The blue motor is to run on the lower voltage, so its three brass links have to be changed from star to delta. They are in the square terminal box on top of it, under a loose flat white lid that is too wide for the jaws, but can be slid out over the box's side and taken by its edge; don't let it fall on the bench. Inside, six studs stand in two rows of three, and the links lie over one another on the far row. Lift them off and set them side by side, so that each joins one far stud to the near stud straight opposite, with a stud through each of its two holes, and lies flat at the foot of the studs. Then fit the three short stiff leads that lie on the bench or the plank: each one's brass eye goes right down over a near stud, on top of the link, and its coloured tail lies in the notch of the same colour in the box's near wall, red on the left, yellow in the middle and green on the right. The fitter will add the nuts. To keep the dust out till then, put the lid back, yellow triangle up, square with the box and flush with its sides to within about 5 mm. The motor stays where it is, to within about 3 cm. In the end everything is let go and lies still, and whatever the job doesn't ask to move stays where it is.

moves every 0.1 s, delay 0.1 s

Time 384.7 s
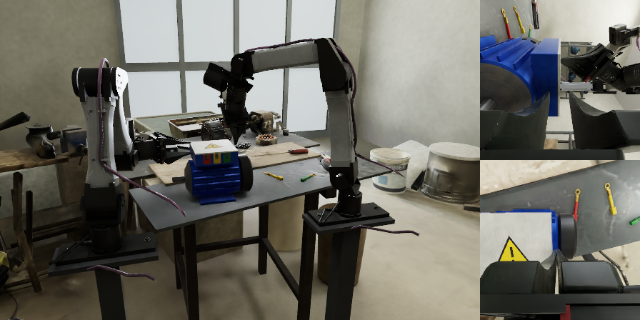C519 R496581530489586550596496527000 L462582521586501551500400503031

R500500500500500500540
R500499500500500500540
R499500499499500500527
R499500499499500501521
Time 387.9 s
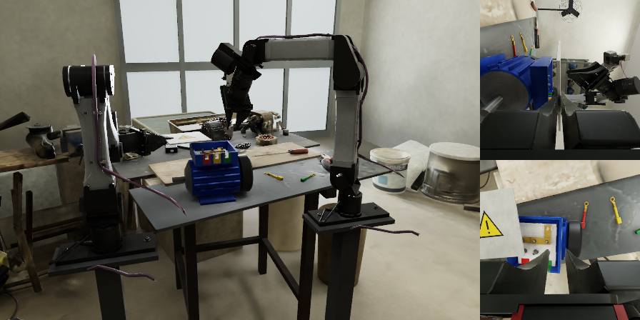C519 R494568529471579554593511535025 L445577526574502567499400504004

R500498497503479499500 L461496508501488500497
R501498497503481498500 L464496507502489500497
R501497497504479498500 L463496505502489500497
R499496496504478499500 L460496504501488500497
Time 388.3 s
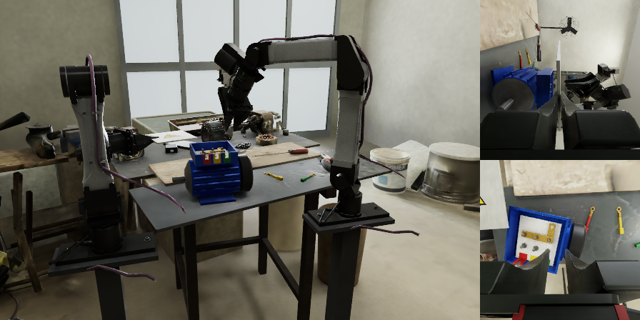C519 R492570529462578549586510551025 L434576528565502576499400504004

R501495497504480499500 L464497503501489500497
R500496496504478500500 L478497502501493500497
R498496496505475500500 L491497501
R497497495505472500500 L495497501
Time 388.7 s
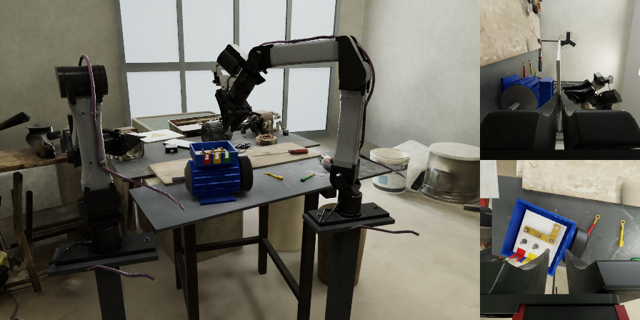C519 R490571529453577543574508566025 L426577528558502581498400504004

R496498494505470500500 L495497501
R496498493505469500500 L496497501
R495498493505469500500 L496497501
R494498493505468500500 L496497501
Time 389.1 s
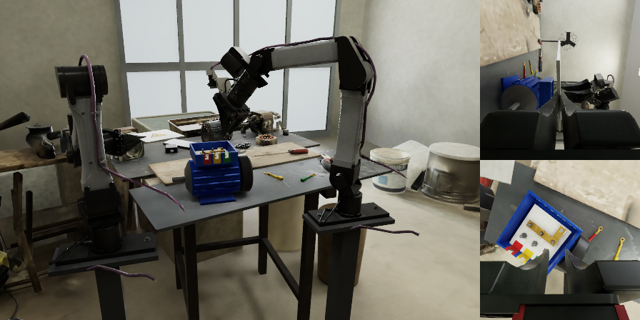C519 R488573529443576531554506584025 L426576528558502581499400503004

R493500493505468501500 L497497501
R492502494505468501500 L498498501
R490505494504468500500
R490507494504468499500
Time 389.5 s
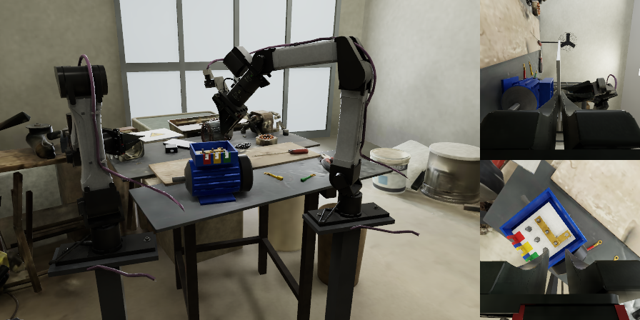C519 R487573528436575517529503596025 L425576528557501582499400503004

R489505495504468500500
R488498496505468502500
R486494497506468504500
R486495497506468504500
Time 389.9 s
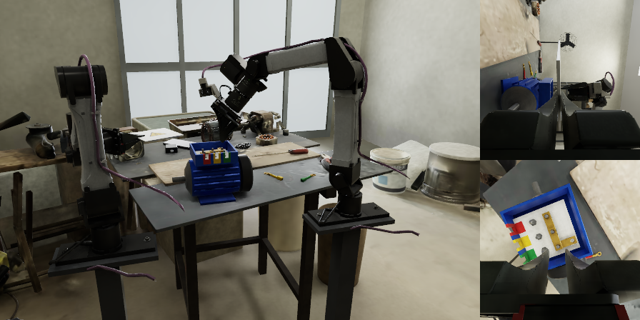C519 R485577526436577499501502600025 L425576529557501582499400503004

R487497498505468504500
R490498499504476505500
R491498500504485505500
R493498499503491505500
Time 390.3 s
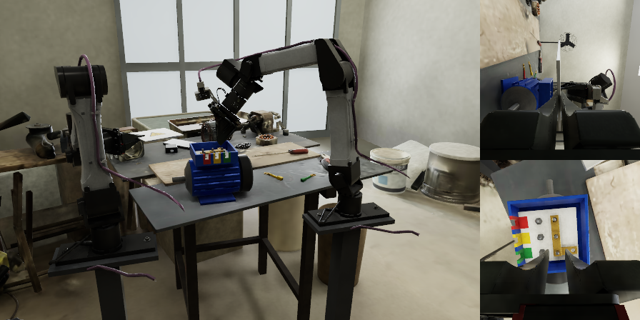C519 R483579526437577486478500598025 L425576529557501582499400503004

R494501500502494504500
R496504498500496502500
R499505497499496500500
R500504497499497500500
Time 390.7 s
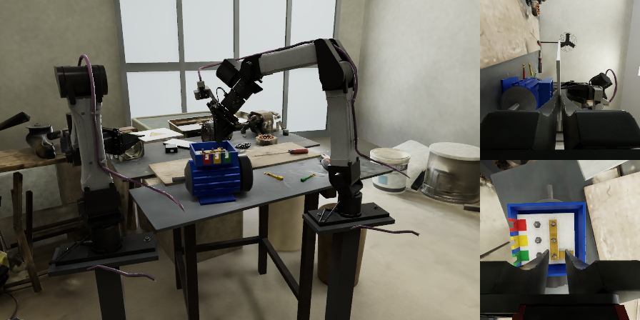C519 R481579527435575486476497597025 L425576529557501582499400503004

R500504497499497500500
R500504497
R500504497
R500503498
R500503498
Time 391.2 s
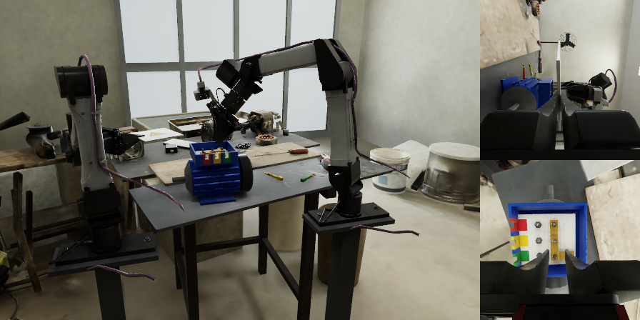C519 R481579526435575485474497597025 L425576529557501582499400503004

R501502499
hold
hold
hold
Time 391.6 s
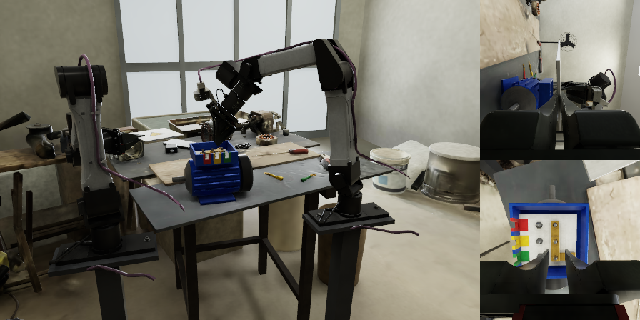C519 R481580526435574484473497596025 L425576529557501582499400503004

R499504498
R498507496499500498500
R498506496
R498505499499500499500
R498506499499500498500
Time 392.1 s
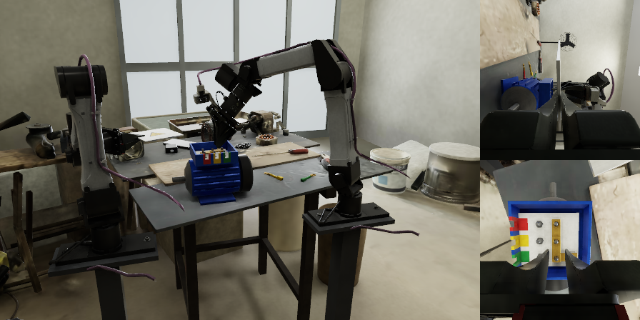C519 R481582526437575483473499596025 L425576529557501582499400503004

R498507499
R498507499499500498500
R498506499
R498505499499500499500
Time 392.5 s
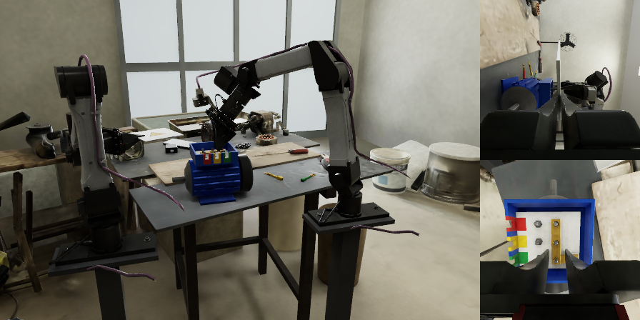C519 R481584526438576482473501596025 L425576529557501582499400503004

R499504498
R498501499
R498499499
R498499499
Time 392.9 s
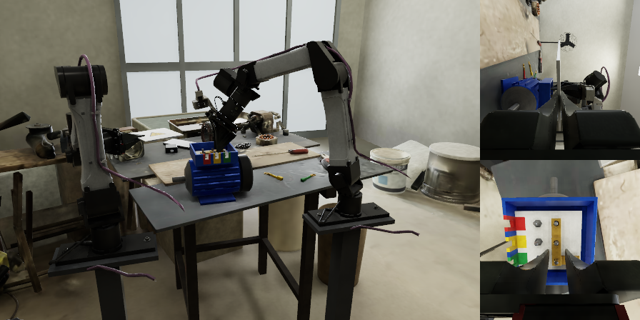C519 R481586526439577481473502596025 L425576529557501582499400503004

R498499499
R498499499
R498499499
R498499499
R498499499
R498499499
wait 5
R500500501501500500474
R500499501501500500474
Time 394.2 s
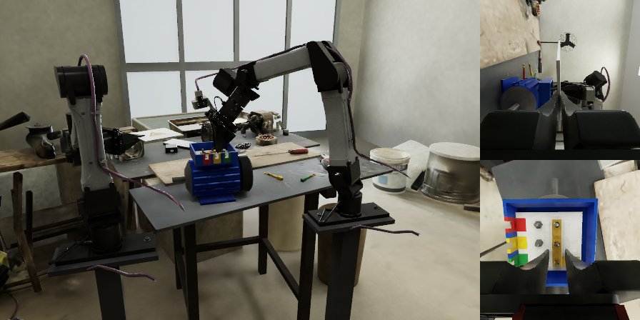C519 R481586525439577481473502596015 L425576529557501582499400503004

R500499500500500500485
R500500500500500500485
R500499501500500500485
R500487500503500502490
R500475500505500505490
R501464501506500508490
R501454501508500511490
R501449501509500512490
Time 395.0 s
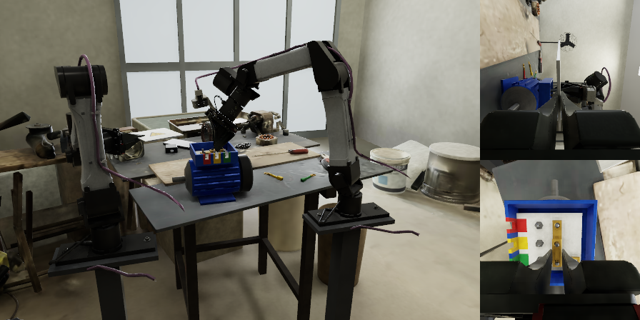C519 R481583525437576482473500596015 L425576529557501582499400503004

R500451501509500511490
R501470494505500506490
R503486488502500502490
R505496484500500500490
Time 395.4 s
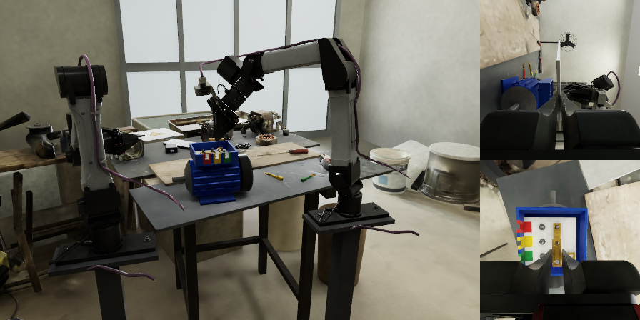C519 R480576524433572485472494596015 L425576529557501582499400503004

R508500485499501498490
R509501488
R508499491500502499490
R508497494
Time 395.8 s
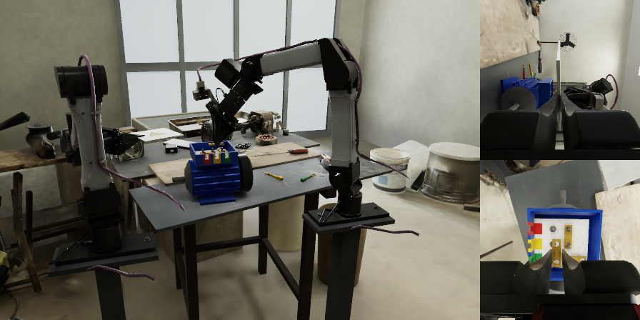C519 R481579519436574481471499596015 L425576529557501582499400503004

R506496497
R505497499503502501490
R505498499503502501490
R505499499503501501490
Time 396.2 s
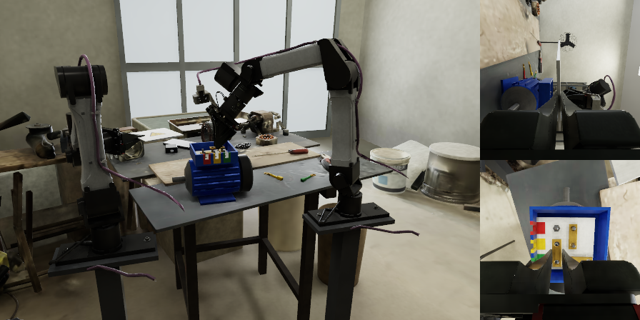C519 R481581518436575481472500596015 L425576529557501582499400503004

R506497500503501502490
R505494500503501502490
R505493500502501501490
R505493500
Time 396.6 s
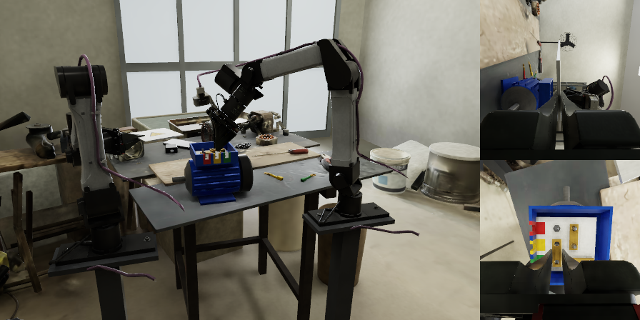C519 R481582518436575482472499596015 L425576529557501582499400503004

R505493500
R505493500
R505493500
R504494500
R503498500
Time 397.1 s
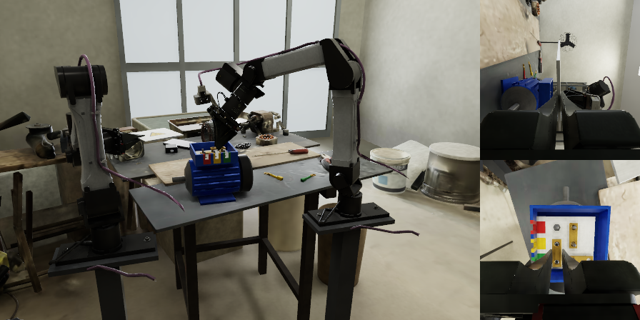C519 R482581518435574483472498596015 L425576529557501582499400503004

hold
R501502500
hold
hold
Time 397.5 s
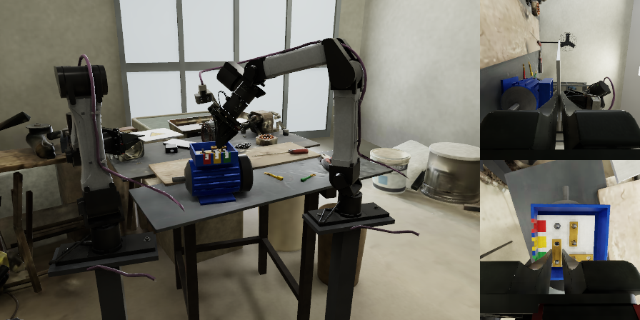C519 R482580518435574484472497596015 L425576529557501582499400503004

hold
R501501502
R503502504500502500490
R502502504
R502501503
R500498504
R499497504
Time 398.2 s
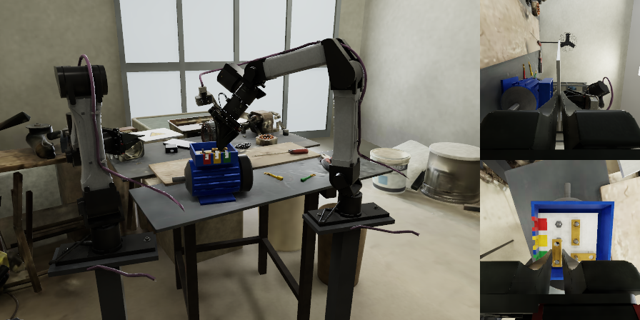C519 R483582517436575483473499596015 L425576529557501582499400503004

R499497504
R499497503
R499497503
R499498503
R500499502
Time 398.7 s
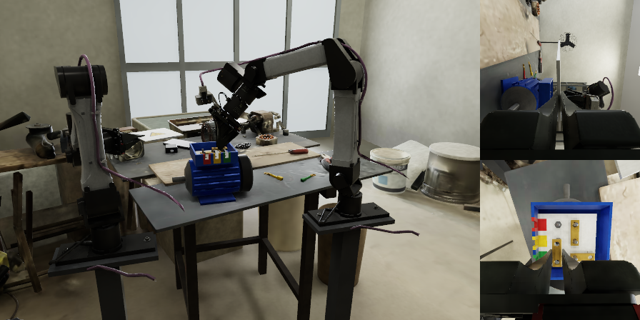C519 R483581518436575484473498596015 L425576529557501582499400503004

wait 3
R499503501499500499490
R499506501
R499509501498500498490
R499512501498500497490
R499513500497499496490
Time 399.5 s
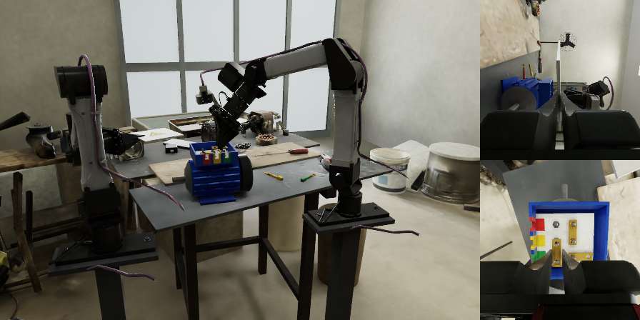C519 R483581518435574485474497596015 L425576529557501582499400503004

R499516500497499496490
R499519500497499495490
R499519499497499495490
R499518499497499495490
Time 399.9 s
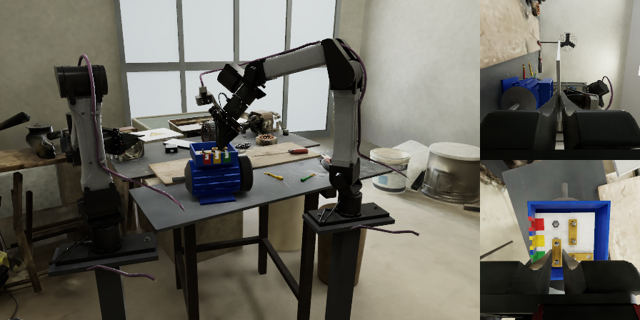C519 R483582519436575484474498596015 L425576529557501582499400503004

R499515499497499496490
R499514499497499496490
R499514499497499496490
R499514499497499496490
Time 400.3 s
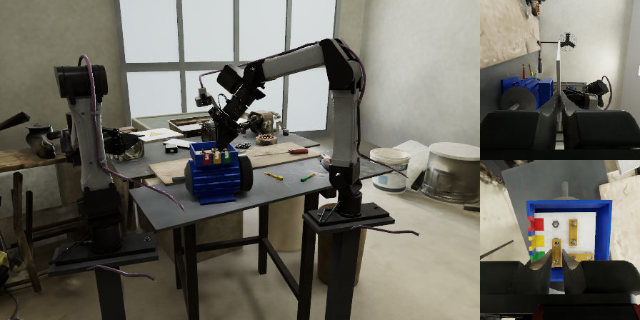C519 R483583518436575483473499596015 L425576529557501582499400503004

R500512500498500496490
R500506500
hold
R500498501
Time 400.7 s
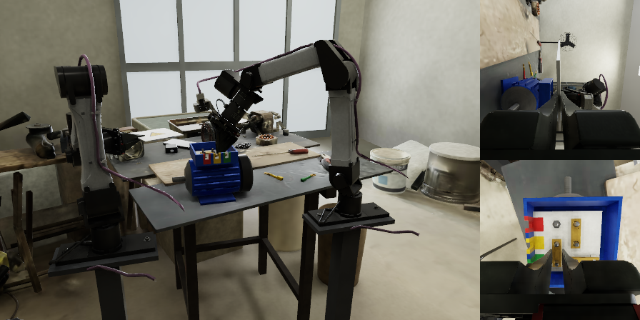C519 R483586518439577481473503596015 L425576529557501582499400503004

R500498501
R500498501
R500498501
R500498501
R500498501
R500498501
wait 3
R500499500501500501514
R500499500501500501510
R500499500500500501508
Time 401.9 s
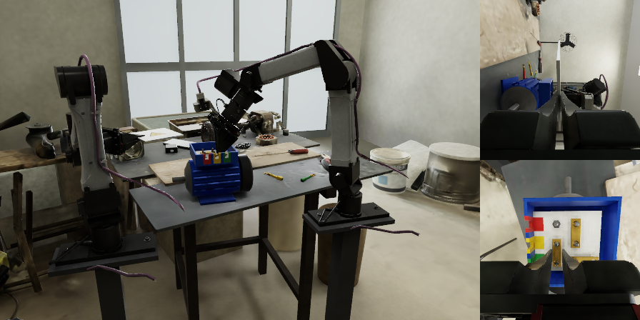C519 R483587519439578483474501597025 L425576529557501582499400503004

R499499498
R499499497
R499498497
R499486497501499504500
R499474497503499507500
R499464498505499510500
R499458498506499512500
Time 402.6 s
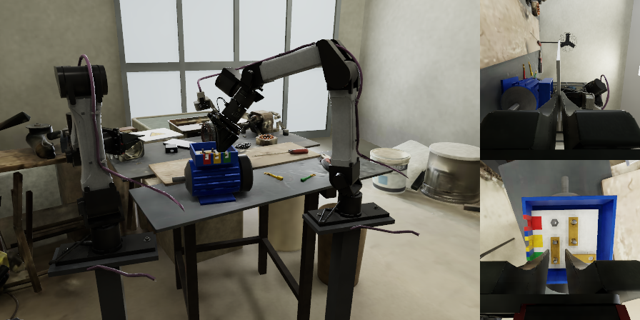C519 R483583519437576485474498597025 L425576529557501582499400503004

R499462498505499511500
R498467498505499509500
R487483504501498504500
R479495508499498500500
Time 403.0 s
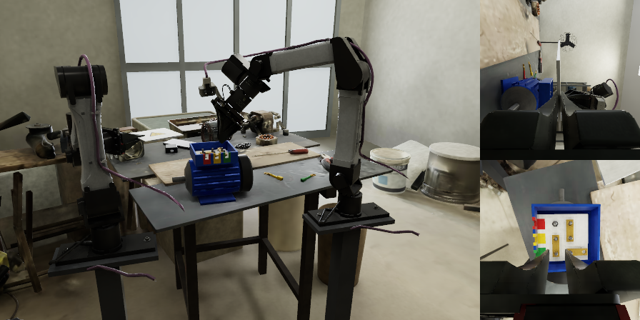C519 R483573519431571488475491596025 L425576529557501582499400503004

R476506510497498497500
R479518508495498494500
R482516506496498495500
R484509504497498497500
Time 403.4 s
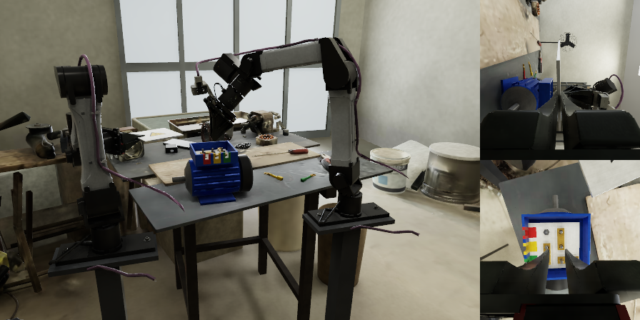C519 R477576523434574486474495596025 L425576529557501582499400503004

R487505502498498499500
R490506500
R492509498
R493511498
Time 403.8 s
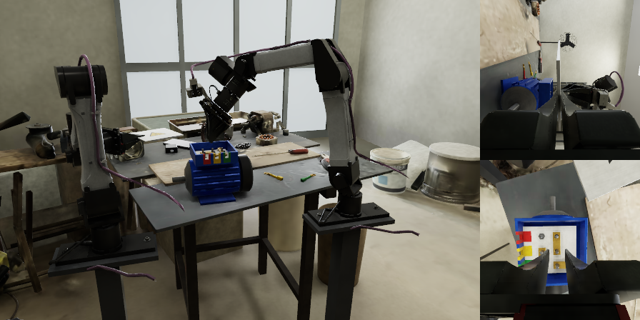C519 R476577524435574486474496596025 L425576529557501582499400503004

R493514498498499499500
R495517497497499498500
R496518496497498497500
R497516495497498497500
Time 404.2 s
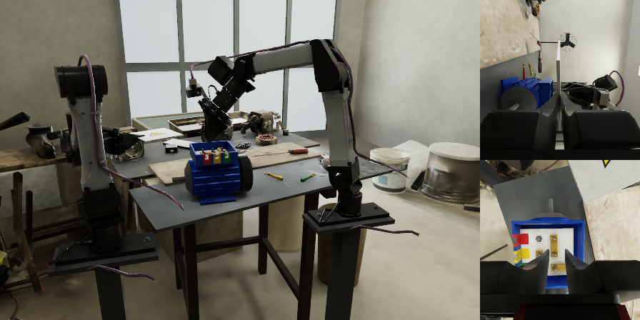C519 R474577525434574486474495596025 L425576529557501582499400503004

R498515495497498498500
R498513494497498498500
R498513494497498498500
R498513494497499498500
R499512495497499498500
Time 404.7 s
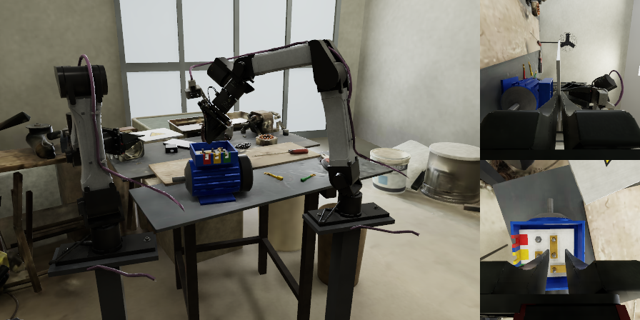C519 R474579525434574485474496596025 L425576529557501582499400503004

R499509495
R499504497
R499501498
hold
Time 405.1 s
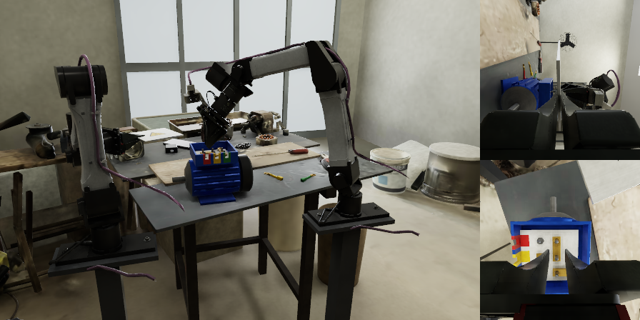C519 R474581523436575483473498596025 L425576529557501582499400503004

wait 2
R500503500500500499500
R500507500499500498500
R500509501
R501510501499500497500
R501508501
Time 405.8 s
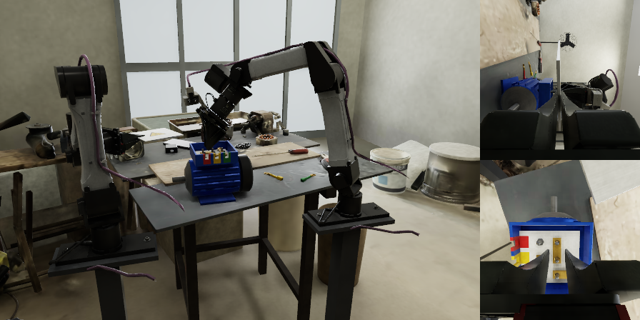C519 R473583523437575482472499596025 L425576529557501582499400503004

R501508501499500498500
R501508501499500498500
R501508501
R501505501
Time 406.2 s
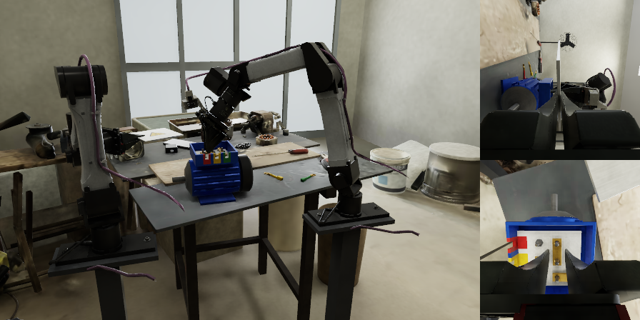C519 R474586523438577481472501596025 L425576529557501582499400503004

R500502501
hold
hold
R500500501500500499475
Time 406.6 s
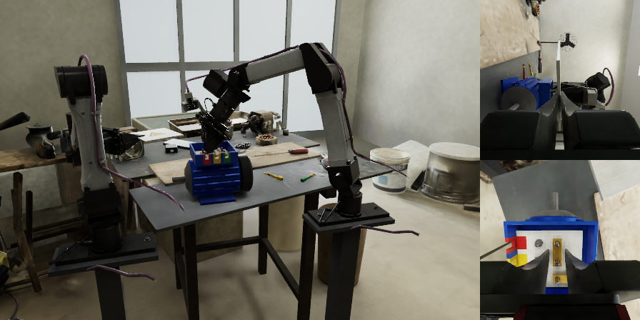C519 R474587523439577481472502596025 L425576529557501582499400503004

R500500501500500499475
R500499501500500500486
R500499501500500500485
R500500501500500499485
R500487501502500502490
R500475501504500505490
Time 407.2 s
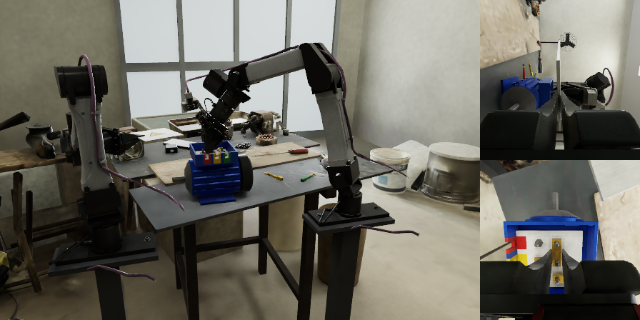C519 R474587523439577481472502596015 L425576529557501582499400503004

R500464501506500508490
R500454501507500511490
R500447501508500512490
R500444501508500513490
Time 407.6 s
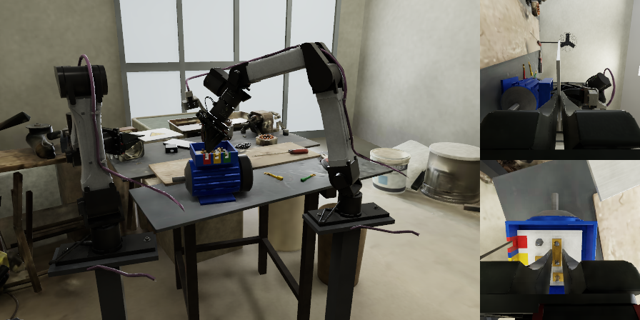C519 R474583523437576482472499596015 L425576529557501582499400503004

R499455501506509511490
R499468500504517508490
R500478499501524505490
R506489498499528502490
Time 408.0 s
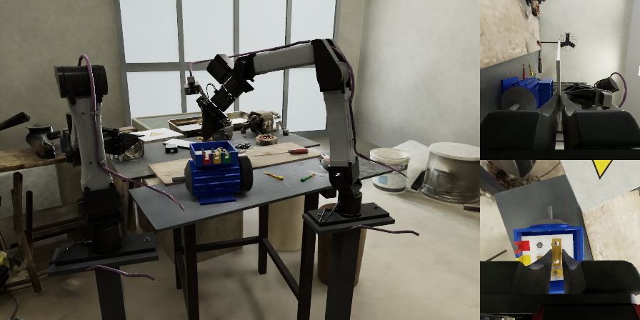C519 R471575523430570491481493598015 L425576529557501582499400503004

R507492502498531501490
R508491504498532501490
R507489505499533502490
R507488506499534503490
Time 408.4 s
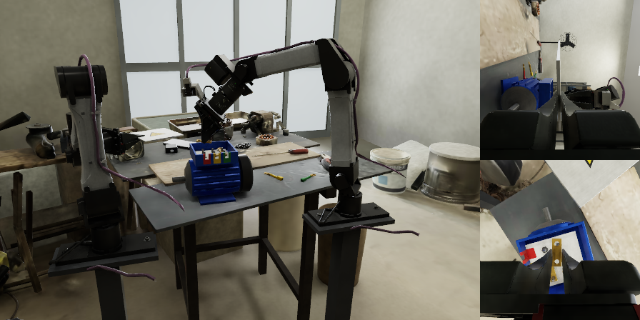C519 R471577522431572507507497600015 L425576529557501582499400503004

R507487506499534503490
R507487507500534503490
R507486507500534504490
R506486508501534504490
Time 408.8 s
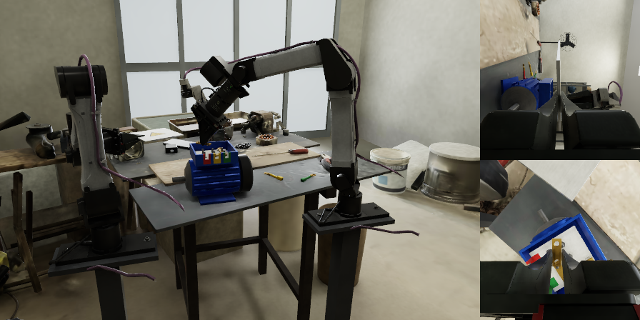C519 R471578520436574521530500595015 L425576529557501582499400503004

R507487508501535504490
R506488509501535504490
R503487510501535505490
R500486512501535505490
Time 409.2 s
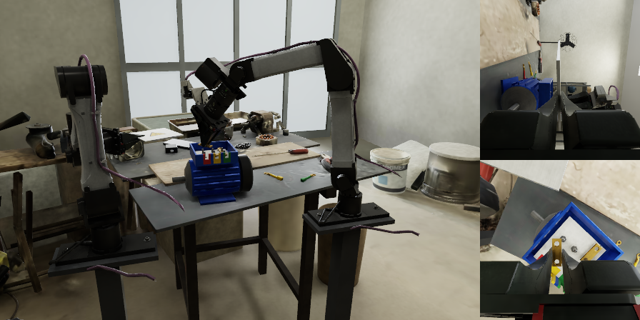C519 R473579519447576538559501581015 L425576529557501582499400503004

R499487511502535505490
R498487511502535506490
R498487511503534507490
R498486512503534507490
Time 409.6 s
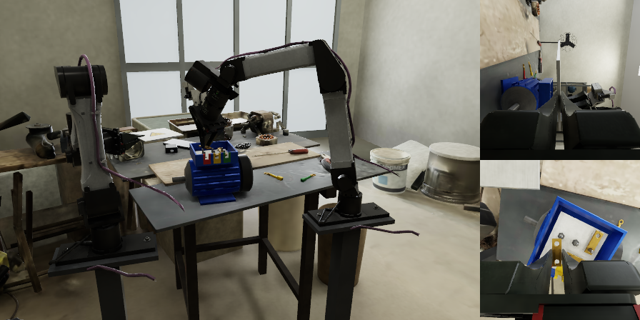C519 R473580518462578549580501561015 L425576529557501582499400503004

R498486511503534507490
R497487511504534507490
R496489511505526508490
R495491511506517509490
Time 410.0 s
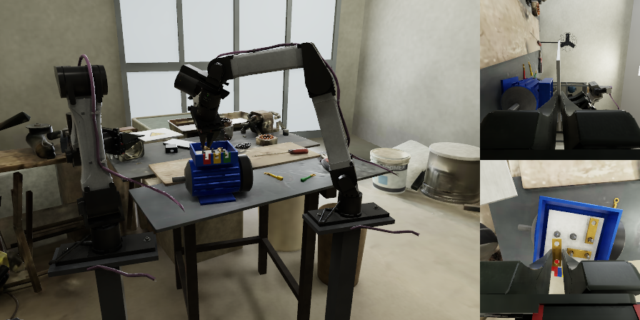C519 R473581518478580556593501536015 L425576529557501582499400503004

R497492510506510507490
R498494509506507505490
R500496508506505504490
R502497507506504502490
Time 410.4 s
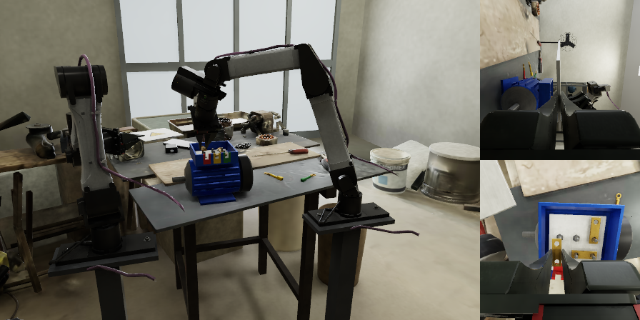C519 R472581519477578558595505531015 L425576529557501582499400503004

R504497506505504501490
R504495506505504501490
R504495507505503501490
R504495507505503501490
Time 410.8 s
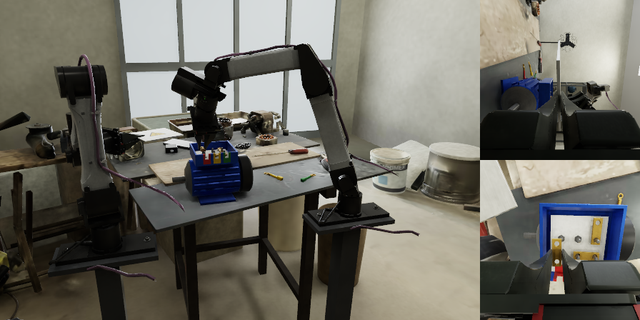C519 R472582519477578558595505530015 L425576529557501582499400503004

R504495506505503501490
R503493504504502501490
R501493502502501501490
R501493501
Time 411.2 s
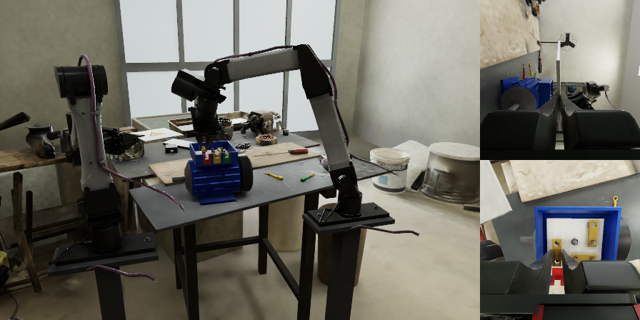C519 R473582521480576562596503528015 L425576529557501582499400503004

R500494500
R500494500
R500494500
R500494500
R500495500
R500496500
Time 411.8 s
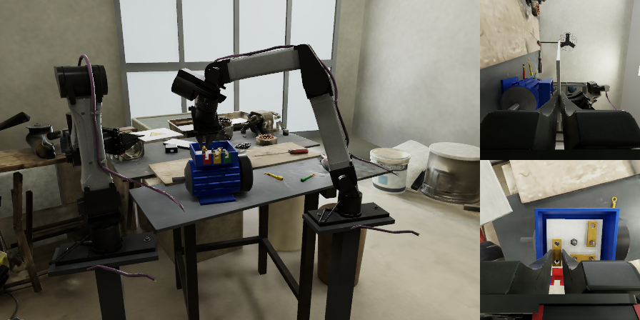C519 R473581521479576562596504528015 L425576529557501582499400503004

R499497500
hold
hold
R498498500
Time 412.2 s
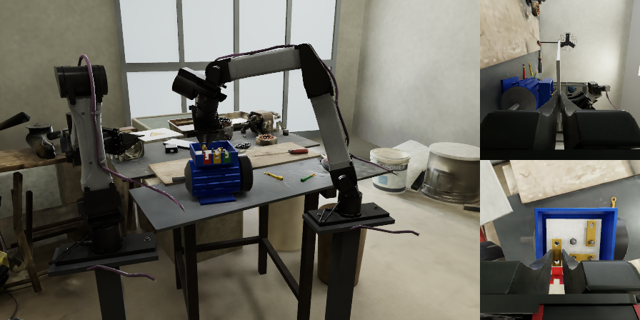C519 R473581521479576562596504528015 L425576529557501582499400503004

R498498500
hold
hold
hold
